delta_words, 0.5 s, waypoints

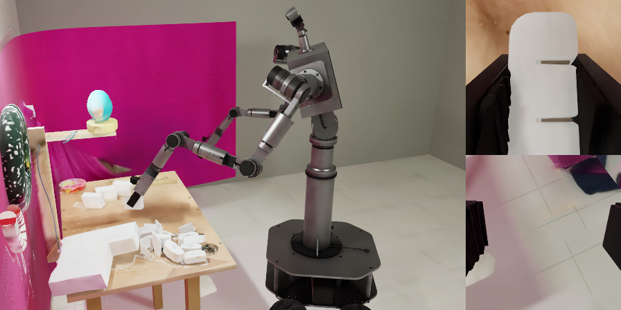R -172 904 2504, -60 80 4, 9 2 100, 72. L -376 775 1623, -56 83 6, 11 0 99, 26. Base. Camera 843, 0 34 94, 100 0 0

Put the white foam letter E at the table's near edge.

R right 1 down 1 tipaway 0 L left 63 down 29 near 3 ccw 2 close 2 B500500498
